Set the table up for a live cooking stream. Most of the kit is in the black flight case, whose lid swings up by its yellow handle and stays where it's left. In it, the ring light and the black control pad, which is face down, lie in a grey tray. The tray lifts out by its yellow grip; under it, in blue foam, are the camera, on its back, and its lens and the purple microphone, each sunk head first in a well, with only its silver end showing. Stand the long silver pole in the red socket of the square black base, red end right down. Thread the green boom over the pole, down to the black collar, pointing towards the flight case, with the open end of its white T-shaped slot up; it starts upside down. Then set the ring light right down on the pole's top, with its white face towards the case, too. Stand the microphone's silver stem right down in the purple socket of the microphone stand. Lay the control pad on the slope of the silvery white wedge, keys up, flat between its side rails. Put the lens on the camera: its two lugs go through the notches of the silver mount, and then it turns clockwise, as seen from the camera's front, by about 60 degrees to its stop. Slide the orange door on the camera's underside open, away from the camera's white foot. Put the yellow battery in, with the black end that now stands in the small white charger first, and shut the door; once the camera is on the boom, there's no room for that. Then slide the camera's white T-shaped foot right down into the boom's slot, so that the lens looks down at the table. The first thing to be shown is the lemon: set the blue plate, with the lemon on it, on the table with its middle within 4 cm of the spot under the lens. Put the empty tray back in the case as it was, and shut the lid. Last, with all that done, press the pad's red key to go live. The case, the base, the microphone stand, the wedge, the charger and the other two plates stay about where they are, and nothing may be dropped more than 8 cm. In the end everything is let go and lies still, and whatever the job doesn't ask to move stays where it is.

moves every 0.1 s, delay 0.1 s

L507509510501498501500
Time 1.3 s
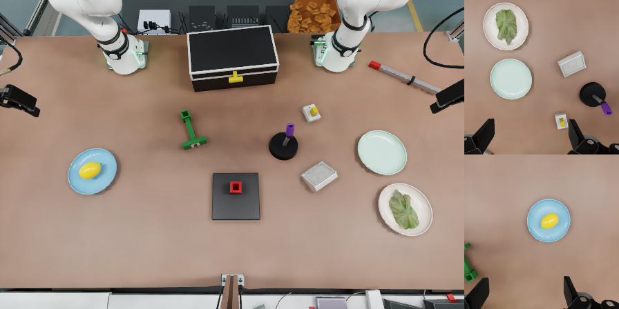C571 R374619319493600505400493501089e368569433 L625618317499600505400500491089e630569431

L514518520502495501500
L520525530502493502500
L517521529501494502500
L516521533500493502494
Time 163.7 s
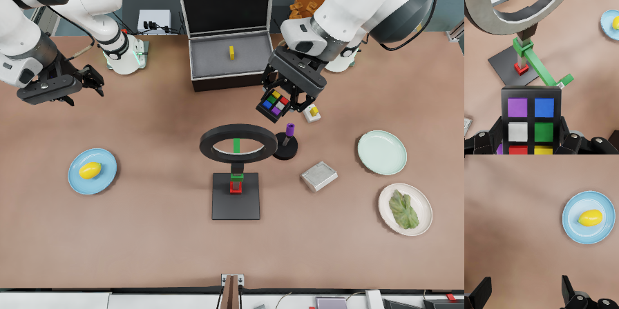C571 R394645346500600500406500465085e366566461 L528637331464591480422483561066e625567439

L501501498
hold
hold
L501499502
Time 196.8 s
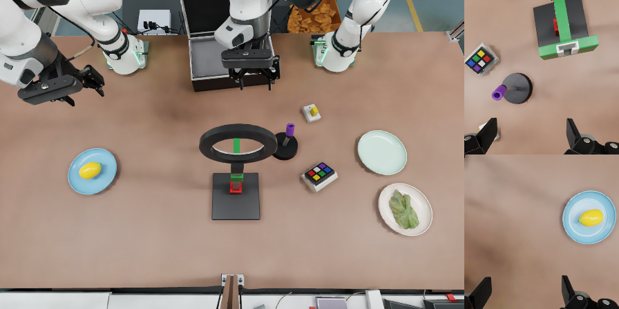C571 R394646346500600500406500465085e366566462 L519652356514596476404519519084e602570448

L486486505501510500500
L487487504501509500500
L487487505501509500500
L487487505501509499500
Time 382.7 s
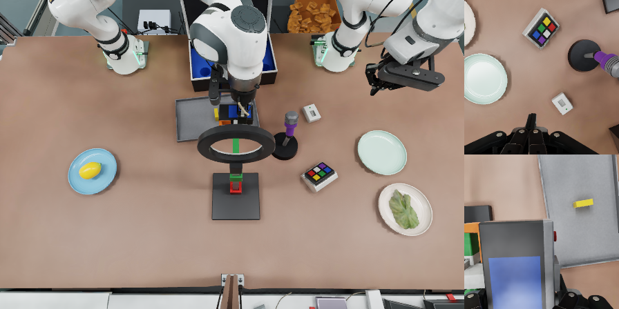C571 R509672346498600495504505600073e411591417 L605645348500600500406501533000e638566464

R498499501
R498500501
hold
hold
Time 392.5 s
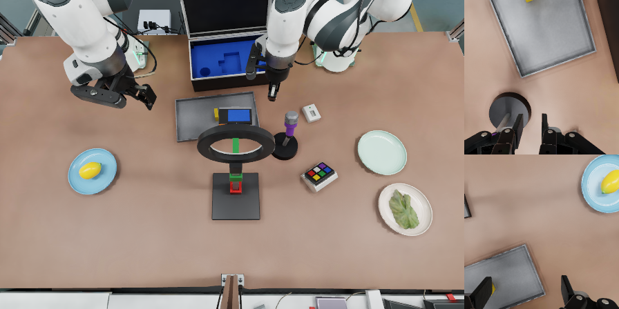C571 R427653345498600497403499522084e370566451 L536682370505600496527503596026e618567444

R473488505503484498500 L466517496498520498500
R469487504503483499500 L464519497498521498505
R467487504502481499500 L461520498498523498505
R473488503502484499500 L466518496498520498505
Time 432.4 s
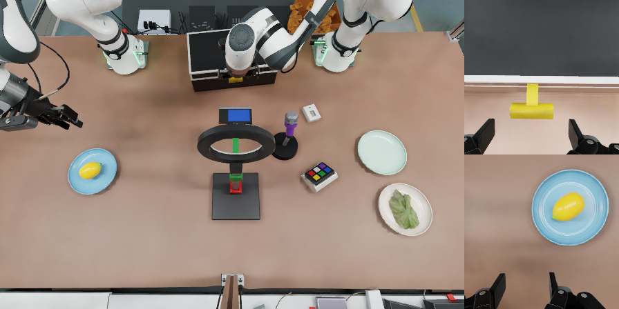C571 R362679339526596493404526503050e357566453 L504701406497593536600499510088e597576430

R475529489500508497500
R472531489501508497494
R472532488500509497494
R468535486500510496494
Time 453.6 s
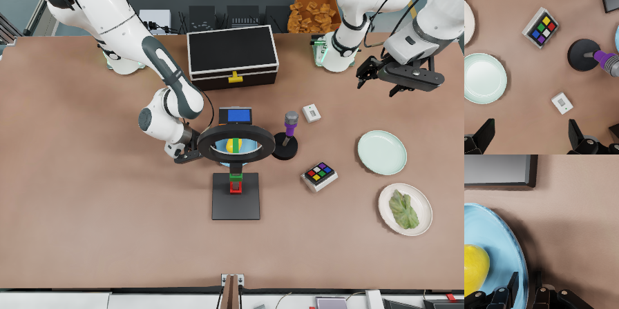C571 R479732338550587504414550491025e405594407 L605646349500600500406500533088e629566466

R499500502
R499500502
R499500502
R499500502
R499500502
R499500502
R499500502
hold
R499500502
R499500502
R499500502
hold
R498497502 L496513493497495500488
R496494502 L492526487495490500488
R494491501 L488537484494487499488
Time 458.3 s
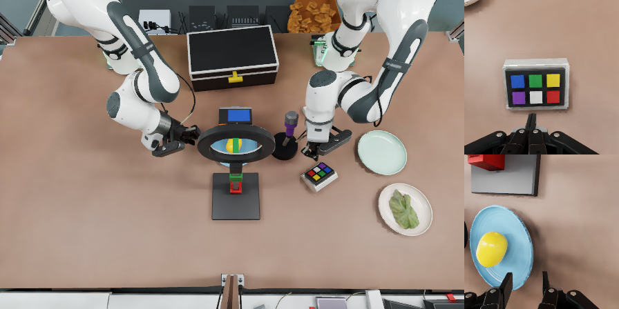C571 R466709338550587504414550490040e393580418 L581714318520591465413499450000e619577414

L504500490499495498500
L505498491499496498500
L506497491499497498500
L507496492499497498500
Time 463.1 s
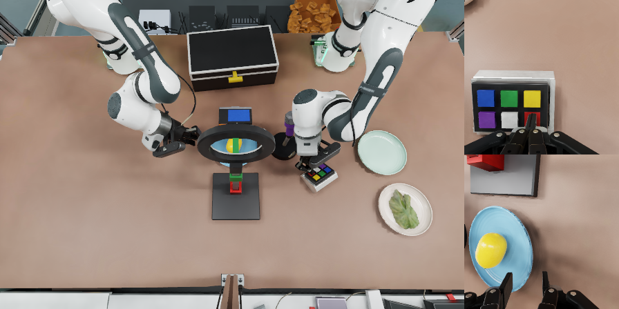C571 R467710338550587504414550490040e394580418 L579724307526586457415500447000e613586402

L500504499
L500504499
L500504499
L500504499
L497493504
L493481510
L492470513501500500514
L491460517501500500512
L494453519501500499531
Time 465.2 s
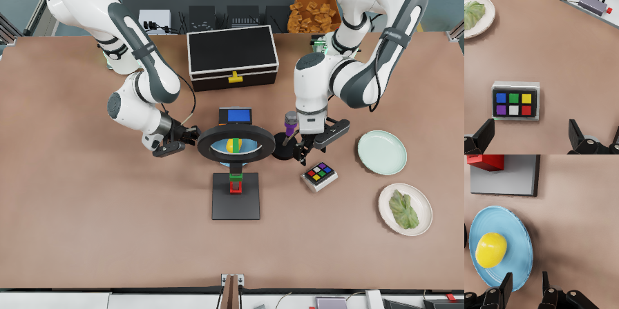C571 R467710338550587504414550491040e393580418 L572693311524586455415496447088e616574422

L507494519504500497500
L506493516503500498500
L505493511
L504494506
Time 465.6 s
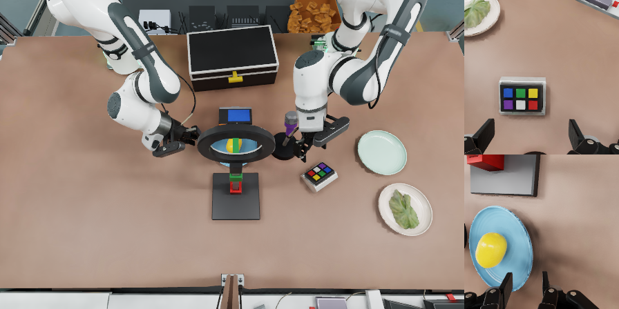C571 R467710338550587504414550491040e393580418 L573693315526587458415499447088e617573423

L503498502
hold
L500503498
L499503497
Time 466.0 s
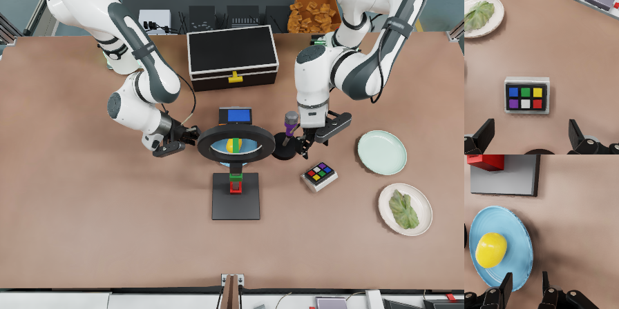C571 R467710338550587504414550490040e393580418 L574691317526587458415500447088e617572426

L499503497
L498502497
L498502497
L497502497
L497502497
L497502497
L497502497
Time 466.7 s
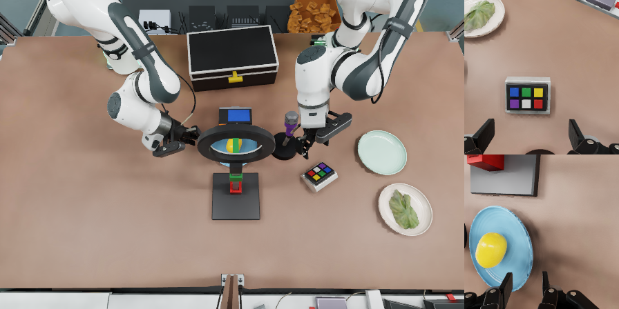C571 R467710338550587504414550490040e393580418 L574691317527587458415500447088e617572426

L498501497
L498500497
L499500498
hold
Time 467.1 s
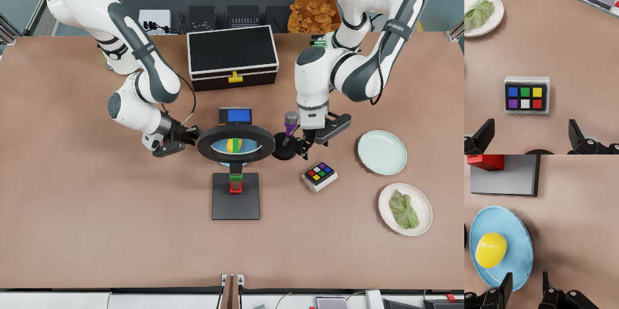C571 R467710338550587504414550490040e393580418 L574692316526587458415500447088e617572425

hold
hold
hold
hold
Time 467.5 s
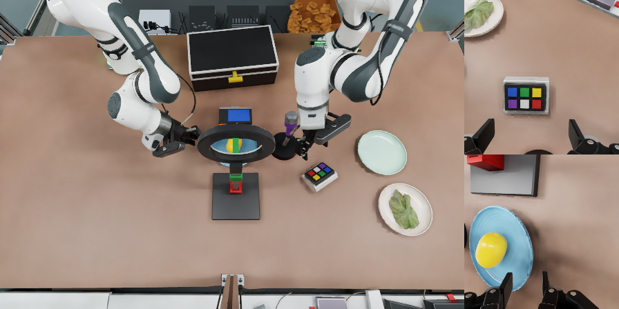C571 R467710338550587504414550490040e393580418 L574692316526587458415500447088e617572425

hold
hold
hold
hold
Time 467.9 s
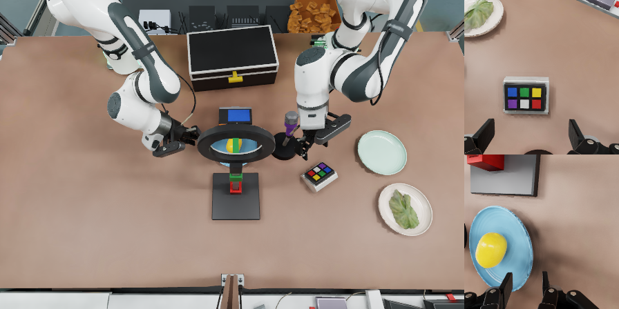C571 R467710338550587504414550490040e393580418 L574692316526587458415500447088e617572425

hold
hold
hold
hold
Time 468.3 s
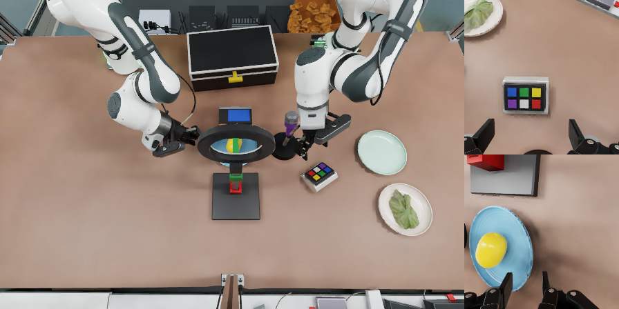C571 R467710338550587504414550491040e393580418 L573692316526587458415500447088e617572425

done
